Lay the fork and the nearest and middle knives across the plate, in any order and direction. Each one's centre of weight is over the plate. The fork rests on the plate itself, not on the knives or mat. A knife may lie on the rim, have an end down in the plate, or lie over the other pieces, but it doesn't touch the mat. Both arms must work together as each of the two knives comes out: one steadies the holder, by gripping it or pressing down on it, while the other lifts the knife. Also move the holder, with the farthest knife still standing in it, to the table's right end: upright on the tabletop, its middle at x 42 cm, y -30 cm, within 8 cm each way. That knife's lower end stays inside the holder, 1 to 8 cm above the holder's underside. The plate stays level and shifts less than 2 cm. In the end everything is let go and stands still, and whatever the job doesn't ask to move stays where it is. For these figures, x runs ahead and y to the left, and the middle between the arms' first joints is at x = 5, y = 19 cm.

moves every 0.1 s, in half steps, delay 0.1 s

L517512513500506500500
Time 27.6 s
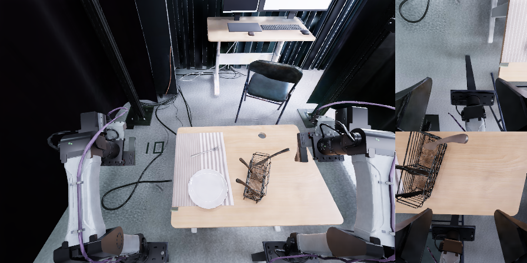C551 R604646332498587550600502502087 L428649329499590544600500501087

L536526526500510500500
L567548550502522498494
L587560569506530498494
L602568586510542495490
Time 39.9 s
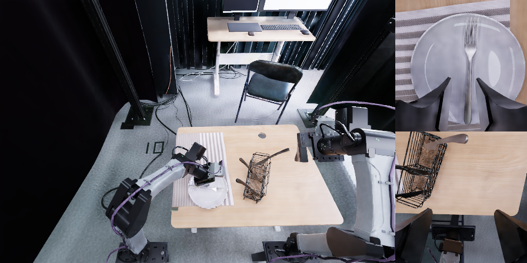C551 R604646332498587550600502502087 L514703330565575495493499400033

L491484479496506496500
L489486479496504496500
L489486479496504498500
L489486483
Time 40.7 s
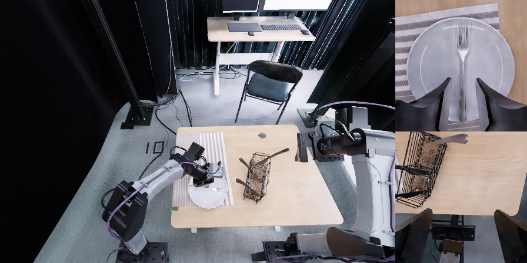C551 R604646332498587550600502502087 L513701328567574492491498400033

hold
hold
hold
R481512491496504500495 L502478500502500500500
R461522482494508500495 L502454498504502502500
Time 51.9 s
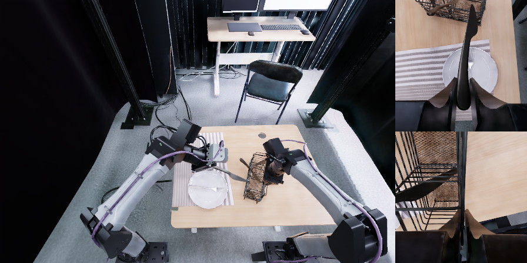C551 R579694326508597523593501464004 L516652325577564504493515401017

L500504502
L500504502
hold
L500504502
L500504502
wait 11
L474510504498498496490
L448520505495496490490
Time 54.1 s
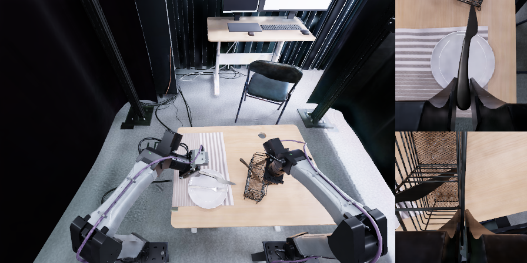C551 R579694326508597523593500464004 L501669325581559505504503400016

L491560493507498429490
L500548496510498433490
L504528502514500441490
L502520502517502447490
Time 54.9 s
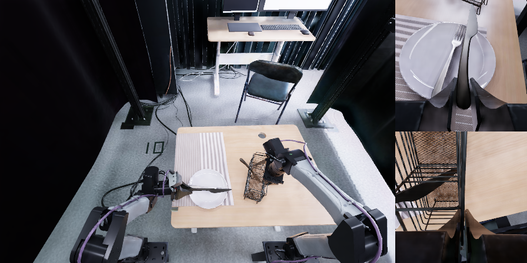C551 R579694326508597523593500464004 L494701319597519513515491402016

L500530502519506489490
L502530500516506493490
L502520500514504493490
L502514502514504495490
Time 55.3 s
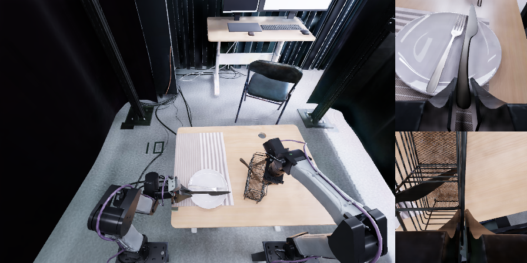C551 R579694326508597523593500464004 L493710319598515513514494401016

L502506498510504495490
L502498498506504496490
L502494496504504498521
L500496494500504498521
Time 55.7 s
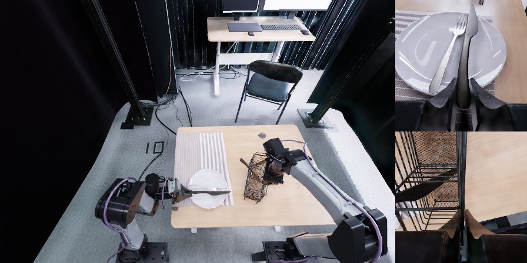C551 R579694326508597523593500464004 L493711320598513513513499401017

L499500492498502498518
L500500494
L500502494
L500504494
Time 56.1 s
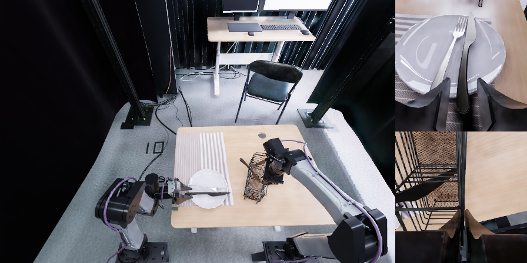C551 R579694326508597523593500464004 L494710320598512512512500401036

L500506494
L500490496
L498476498
L494452498
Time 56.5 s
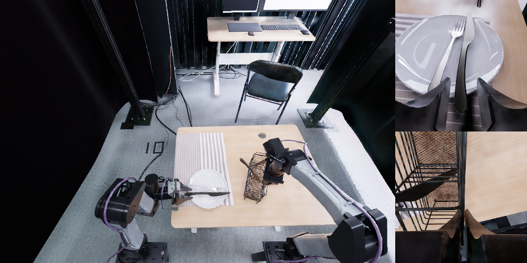C551 R579694326508597523593500464004 L493710319599512512512499401036

L490434499
L488436497
L488450497492502503500
L492476497488502503500
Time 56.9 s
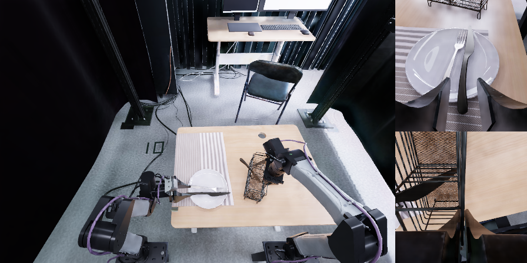C551 R579694326508597523593500464004 L492699320599510513513502401036

L496492496490502503500
L498500496492502503500
L500496500
L500492504
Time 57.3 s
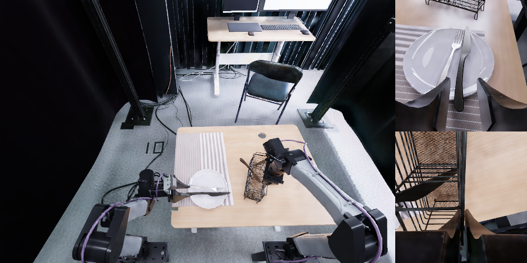C551 R579694326508597523593500464004 L491699318599512512512497401036

L500488506
L500488506
L500490504
hold
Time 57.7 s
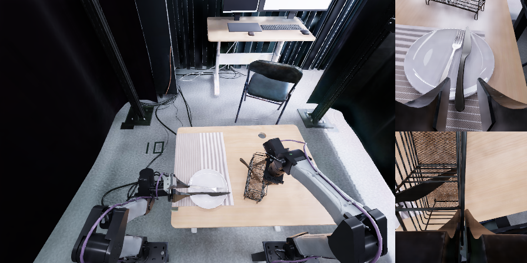C551 R579694326508597523593500464004 L491698319599512512512498401036

hold
hold
hold
hold
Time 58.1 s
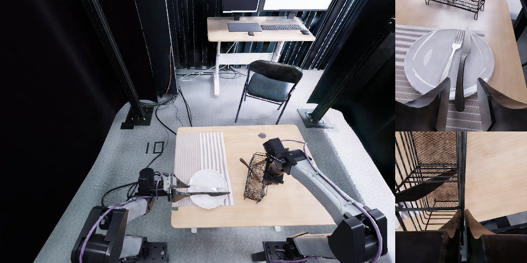C551 R579694326508597523593500464004 L491698319599513512512497401036

L511482509500502504500
L521466519501504508500
L556450534499508518500
L587454542492510529500
L605464549485508543500
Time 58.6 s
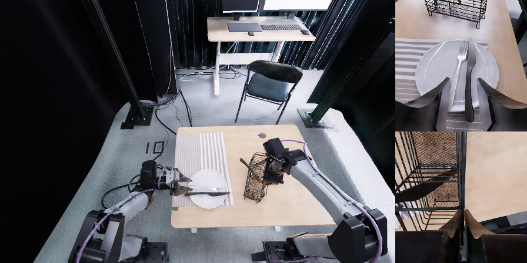C551 R579694326508597523593500464004 L499686325599515505504505400036

L606478553479506553500
L596496552476504562500
L587508542474504566500
L572512531474504566500
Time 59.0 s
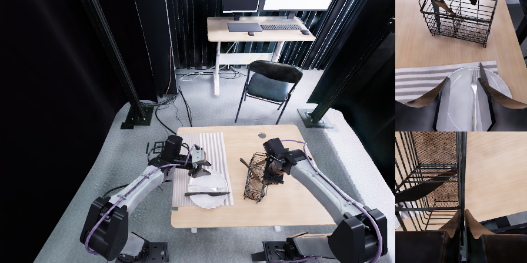C551 R579694326508597523593500464004 L518672335595531498496506400036

L566514524476504564500
L555514518478504556500
L549516513479502551500
L543524507481500541500
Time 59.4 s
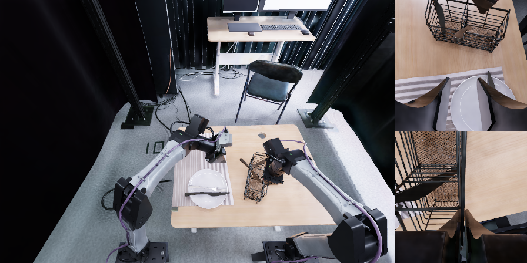C551 R579694326508597523593500464004 L533663342587549492490502401036

L540528503482498535500
L530542496482498529500
L524550494483496523500
L509558491483496521500
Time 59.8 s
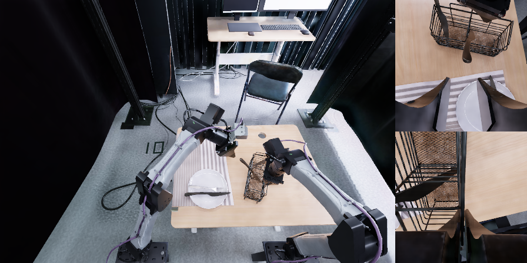C551 R579694326508597523593500464004 L541658345582556490488500401036

L504554496485494519500
L504546502489494515500
L504544502491494513500
L506546504491496513500
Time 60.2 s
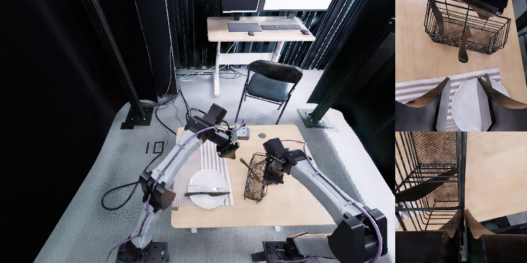C551 R579694326508597523593500464004 L541659343580559488488496401036

L506544504491496511500
L506542504493496510500
L504528502494498506500
L502514500
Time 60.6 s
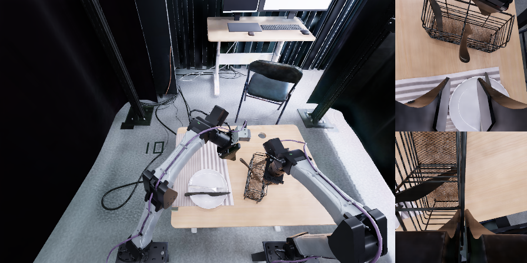C551 R579694326508597523593500464004 L542664344578562488490493401036

L500510500
L500508500
L500506500
hold
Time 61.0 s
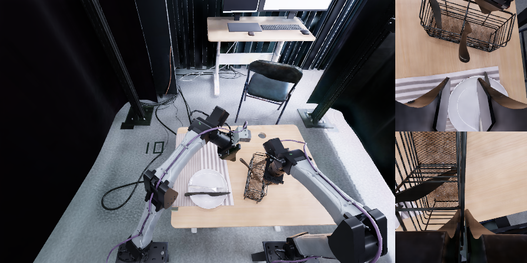C551 R579694326508597523593500464004 L542665344577562487490492401036

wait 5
L514514495498496500500
L527528490496492502500
L540530491498488500500
L548500497508488493500
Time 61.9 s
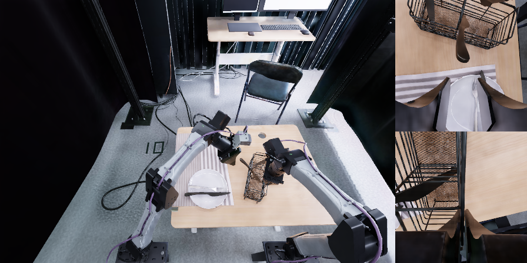C551 R579694326508597523593500464004 L543674341574566484492484402036

L547478507513488489500
L535458514515490487500
L529454516517492487500
L525460514515494487500
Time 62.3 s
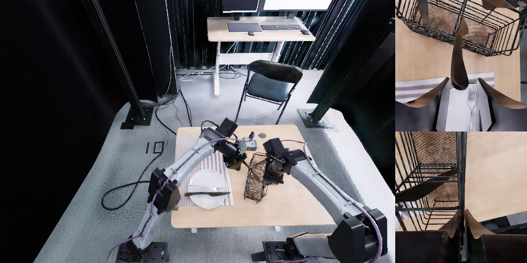C551 R579694326508597523593500464004 L548679340573567485496482402036

L525464512513496489500
L523468509511496489500
L521468509511498489500
L523472511511498489500
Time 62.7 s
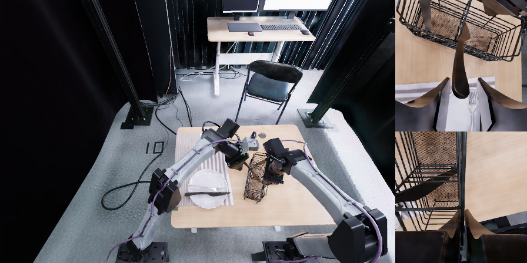C551 R579694326508597523593500464004 L551679340574566487497483401036

L523478511511498491500
L521480509511498491500
L519482509510498493500
L515482511510498493500
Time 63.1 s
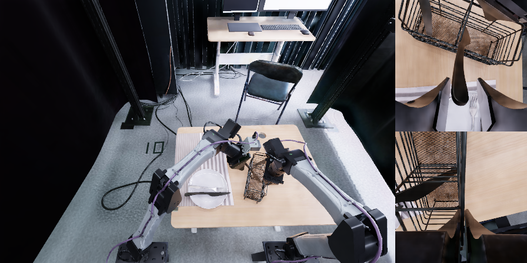C551 R579694326508597523593500464004 L552679340575565488497484401036

L511476511510498493500
L511476513510498493500
L511476513510498493500
L511476511510498493500
L511476511509500491500
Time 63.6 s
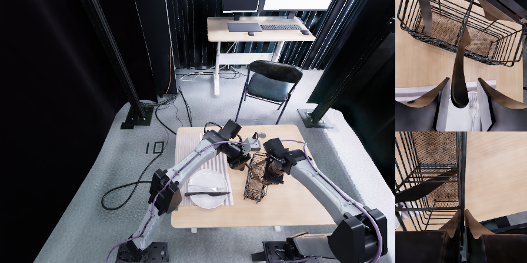C551 R579694326508597523593500464004 L553679340574566488498485401036

L511478509508500493500
L506480506506500494500
L504482504504500496500
L502490500
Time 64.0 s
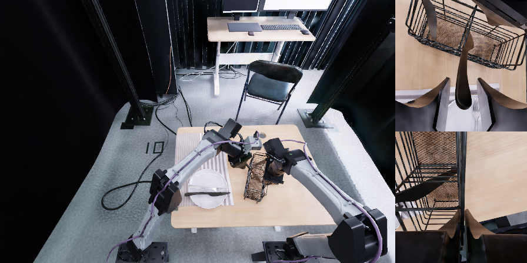C551 R579694326508597523593500464004 L554678341576564490498488401036

L500492498
L498496498
L498496498
L498498498
L498498498
L498498498
L498498498
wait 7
L498498498500500500463
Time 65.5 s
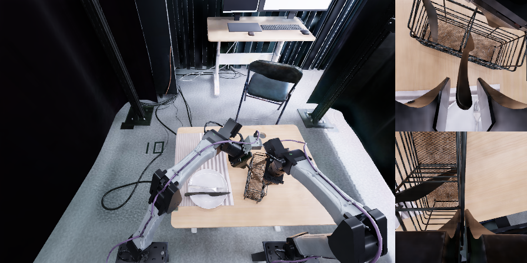C551 R579694326508597523593500464004 L554677341577564491498488401036

L498498498500500500463
L498498498500500500481
L498498498500500500484
L498498498500500500484
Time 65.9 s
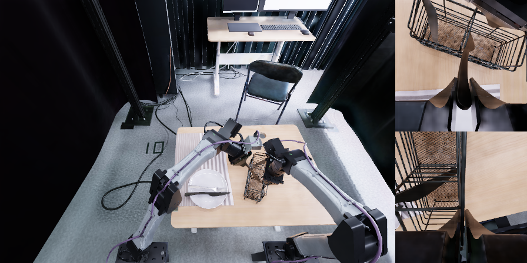C551 R579694326508597523593500464004 L554677341577564491498488401016

L498498498500500500484
L492484495
L485470491
L466446498498500494490
L450424505497500490490
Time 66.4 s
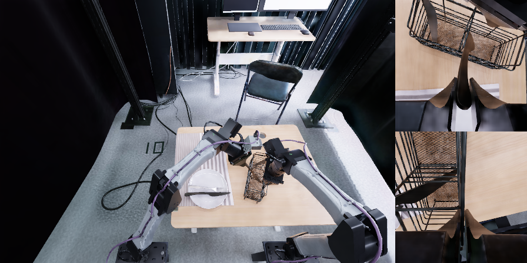C551 R579694326508597523593500464004 L553676340576564490498488401016

L427402517495502482490
L410388528494502474490
L409398524492506470490
L423418511492508472490
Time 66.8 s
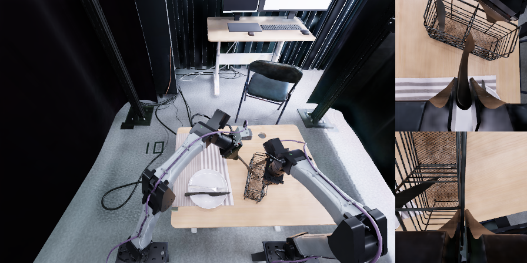C551 R579694326508597523593500464004 L543665345581559492501485401016

L442438502494510474490
L460452497495512478490
L473468492495512482490
L478478493495510484490
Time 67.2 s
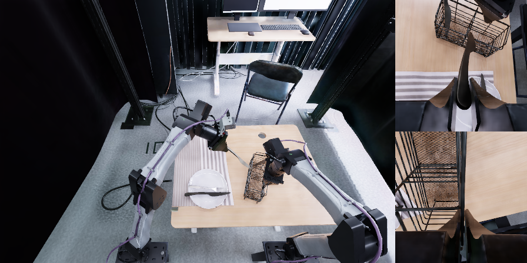C551 R579694326508597523593500464004 L533657349586550491500483401016

L478480493495510486490
L478480493495508486490
L478480495495508486490
L480482493495508488490
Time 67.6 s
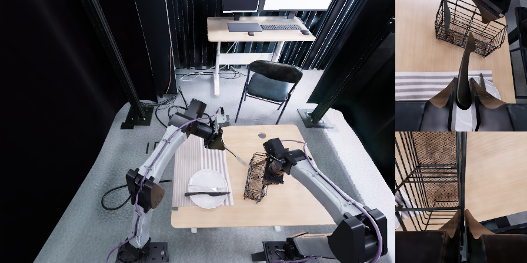C551 R579694326508597523593500464004 L529655350588546489498481402016

L482482493495508488490
L479484491495506488490
L481484491495506490490
L485484491495506490490
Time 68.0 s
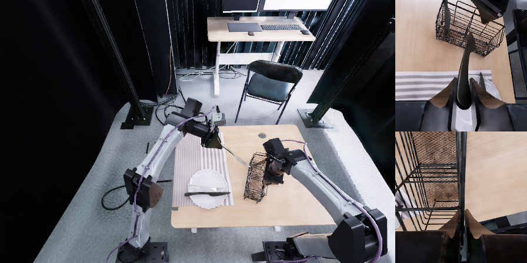C551 R579694326508597523593500464004 L527654351589543489497480402016

L493484492497506492490
L497484490497506492490
L497486490498506494490
L497486490498506494490
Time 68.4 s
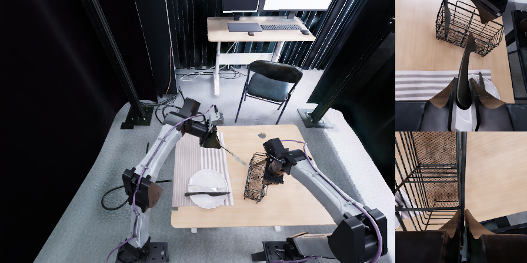C551 R579694326508597523593500464004 L526654351590542489497480402016

L497486490498506494490
L497486492500506494490
L498490496500504496490
L498496500
